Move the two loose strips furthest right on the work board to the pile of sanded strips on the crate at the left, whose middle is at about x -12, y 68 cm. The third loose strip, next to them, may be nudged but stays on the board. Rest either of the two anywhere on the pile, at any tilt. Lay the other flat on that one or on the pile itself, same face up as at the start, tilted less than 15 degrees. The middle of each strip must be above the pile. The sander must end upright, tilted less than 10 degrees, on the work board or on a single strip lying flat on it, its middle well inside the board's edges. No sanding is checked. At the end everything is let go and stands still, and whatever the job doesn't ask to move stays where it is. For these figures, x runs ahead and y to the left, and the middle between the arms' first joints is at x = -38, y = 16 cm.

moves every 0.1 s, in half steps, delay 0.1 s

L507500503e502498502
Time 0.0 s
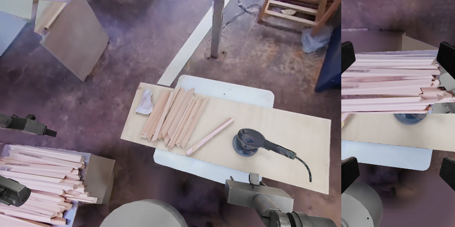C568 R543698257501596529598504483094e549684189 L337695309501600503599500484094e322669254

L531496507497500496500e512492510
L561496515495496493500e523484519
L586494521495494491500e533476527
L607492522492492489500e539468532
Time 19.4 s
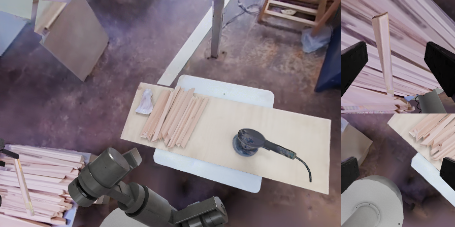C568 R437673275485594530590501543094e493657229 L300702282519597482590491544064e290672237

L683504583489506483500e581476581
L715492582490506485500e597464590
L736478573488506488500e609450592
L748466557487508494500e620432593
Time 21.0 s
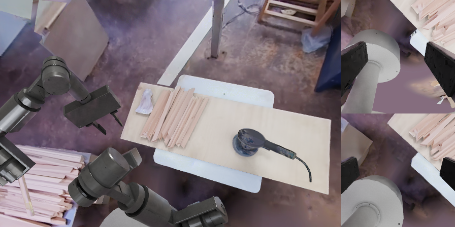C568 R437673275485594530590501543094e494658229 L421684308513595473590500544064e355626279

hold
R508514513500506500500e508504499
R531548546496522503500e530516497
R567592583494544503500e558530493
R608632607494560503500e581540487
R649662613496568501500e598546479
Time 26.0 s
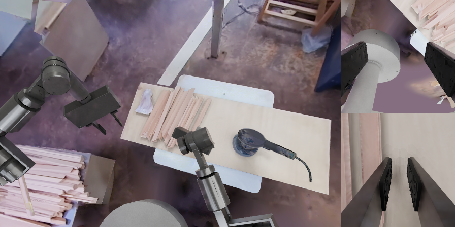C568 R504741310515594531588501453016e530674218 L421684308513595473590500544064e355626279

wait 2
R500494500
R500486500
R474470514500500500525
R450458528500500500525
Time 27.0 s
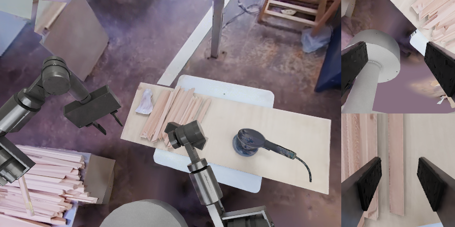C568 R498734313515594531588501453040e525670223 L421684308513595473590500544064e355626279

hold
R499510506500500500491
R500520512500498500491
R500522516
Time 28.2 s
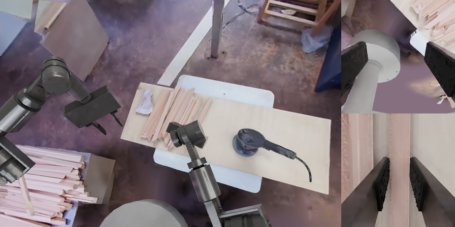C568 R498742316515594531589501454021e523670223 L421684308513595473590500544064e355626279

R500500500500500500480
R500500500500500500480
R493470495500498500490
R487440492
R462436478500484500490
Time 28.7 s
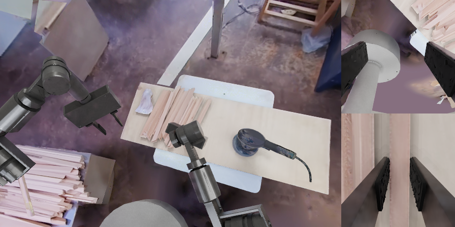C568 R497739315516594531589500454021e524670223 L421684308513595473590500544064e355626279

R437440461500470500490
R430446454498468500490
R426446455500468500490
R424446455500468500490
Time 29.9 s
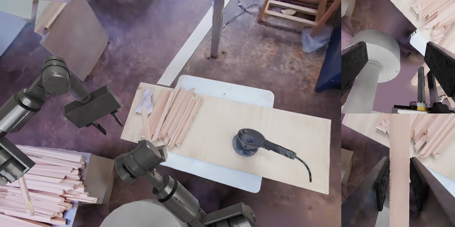C568 R451703287492594533598500522021e513668225 L421684308513595473590500544064e355626279

R422446455500468500490
R440448467500476500490
R460450476500484500490
R480450487500492500490
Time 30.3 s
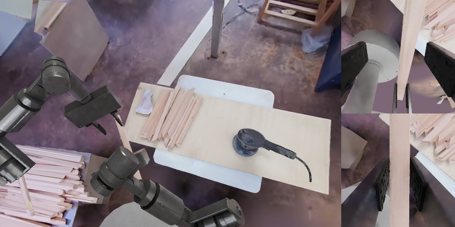C568 R437691278486594531591500541021e504663228 L421684308513595473590500544064e355626279

R493448497
R498470500
R498492500
hold
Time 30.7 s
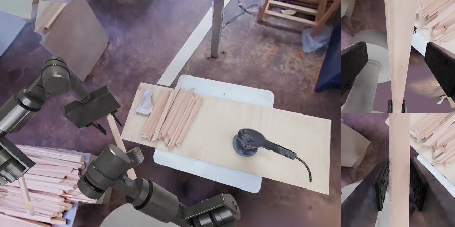C568 R436683278485594531590500543021e502658232 L421684308514595473590500544064e355626279

hold
L500500500500500500460
L500500500500500500460
L500500500500500500460
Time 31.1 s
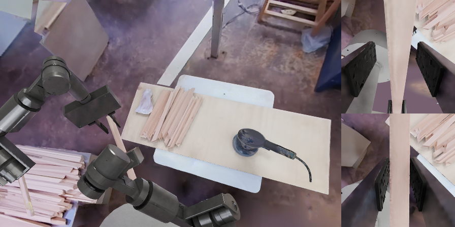C568 R436683278485594531590500543021e501658232 L421684308514595473590500544037e355626279

L500500500500500500472
L500500500500500500479
L500500500500500500479
L500500500500500500479
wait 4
R500500500500500500516
R500500500500500500516
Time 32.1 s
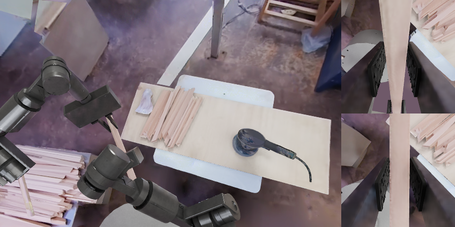C568 R435683278485594531590500544024e501658232 L421684308514595473590500544022e355626279

R500500500500498500508
hold
hold
hold
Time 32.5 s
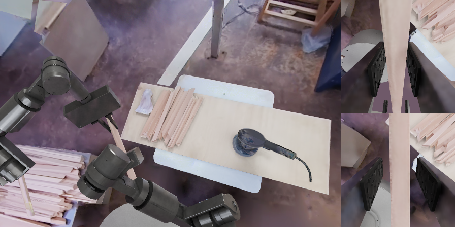C568 R435683278485594531590500543037e501658232 L421684308514595473590500544022e355626279

R503482495500500500523
R506464489500500500523
R506460485500500500506
R506458487
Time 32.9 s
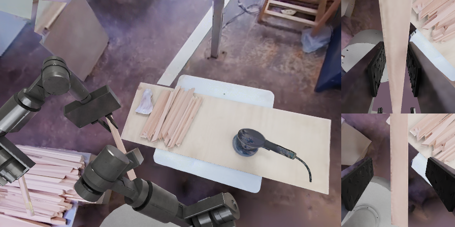C568 R437679276485594530590500543060e501657233 L421684308514595473590500544022e355626279

R503476493
R500494498
hold
hold
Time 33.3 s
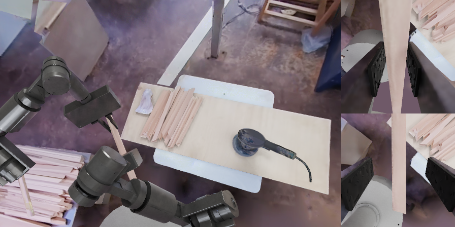C568 R437674275485594531590500543060e500654234 L421684308514595473590500544022e355627278

L498500500e498506498
L490504500501506496490e493522493
L478508499502514490490e484544486
L462514500504518487490e479562479
L440522505508518485490e471578470
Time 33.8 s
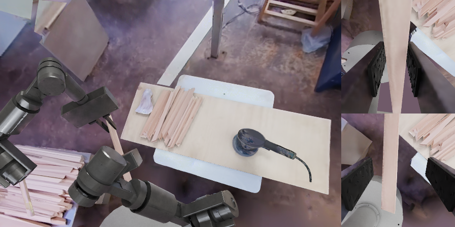C568 R437674275485594531590500544060e500654234 L418685307517595473592495538022e353633276

L418530509510514484490e466590461
L392538507510510486490e464594449
L365546501511506490490e460596439
L340554486509500495490e459596429
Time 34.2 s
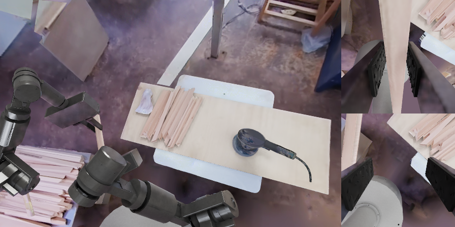C568 R437674275485594531590500544060e500654234 L398691309525594478595481526021e346651267

L319560467508494499490e459594419
L305564443507488505490e458590411
L303562417502484510490e460578411
L312556396498482510490e464568410
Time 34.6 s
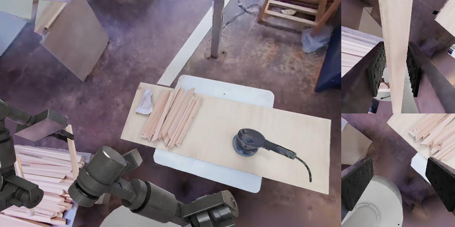C568 R437674275485594531590500544060e500654234 L359703300525596485594480528021e338670250

L330544383496482513490e469556416
L356532379494482513490e472546423
L388520392494484511490e476532437
L420514413493488509490e482522452
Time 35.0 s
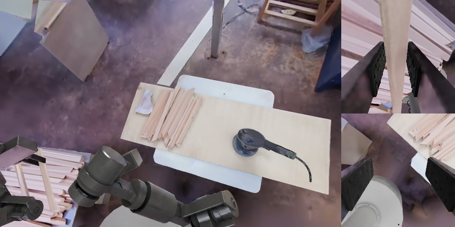C568 R437674275485594531590500544060e500654234 L325711277518597486591489540021e331682234

L455508446495492505490e492512473
L484502478e496504490
L497500494
hold
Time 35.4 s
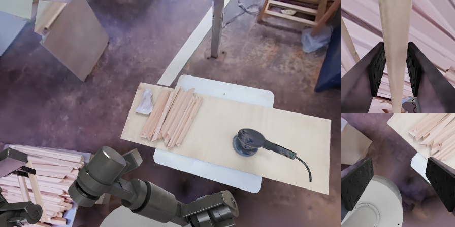C568 R437674275485594531590500544060e500654234 L316712267516597484590493544021e329685228

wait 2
L500502500
L500504500
L500504500
L500506500
L500506500
L500504500e518498501
L500504500e521498503
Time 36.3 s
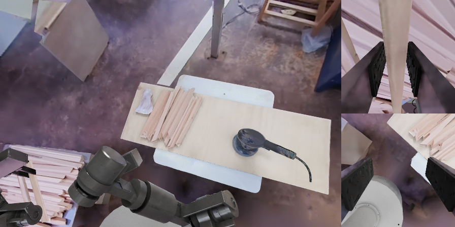C568 R437674275485594531590500544060e500654234 L316713267515597484590493544021e329685227

L500506500
L500506500
L500504500
L500504500
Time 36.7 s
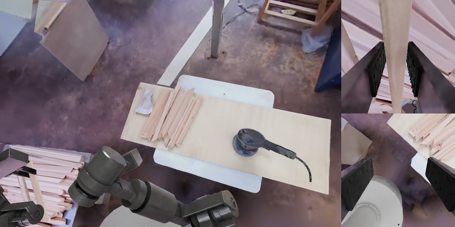C568 R437674275485594531590500544060e500654234 L316714267515597484589493544022e331685227

L500506500e516498502
L500506500e520498501
L502504502
L500504500
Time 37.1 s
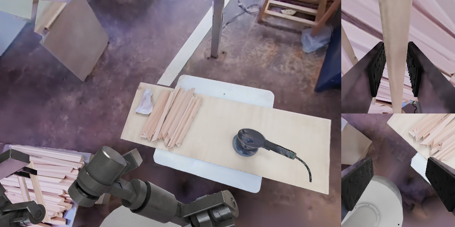C568 R437674275485594531590500544060e500654234 L316715266515597483589494544022e333685227

L500506500
L500506500
L500504500
L500504500e516498502
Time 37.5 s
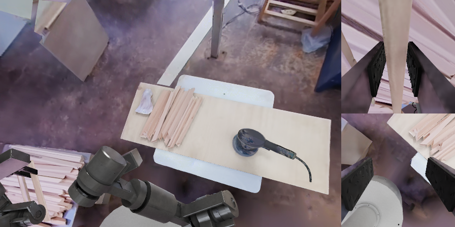C568 R437674275485594531590500544060e500654234 L316716267515598484589493544022e334685227

L500506500e521496503
L500500500
L500500500
hold
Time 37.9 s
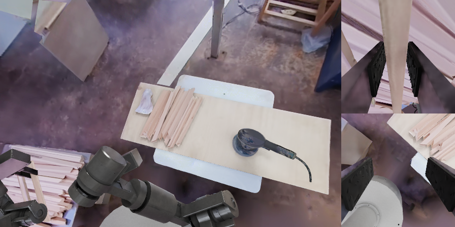C568 R437674275485594531590500544060e500654234 L316717266515597483589494544022e336684227

L500500500
L500496500
hold
L500500500500500500514
L500500500500500500513
L500500498500500500507
hold
